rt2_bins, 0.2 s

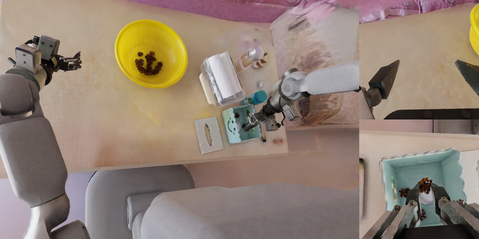R 254 -409 81, -35 4 -94, -12 99 9, 21. L 532 321 133, 77 -25 -59, -31 -95 1, 88. Camera 151 200 850, 17 -34 -92, -7 -94 33

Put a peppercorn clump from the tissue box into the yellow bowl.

0 138 127 149 128 128 128 255 128 128 128 128 128 128 0
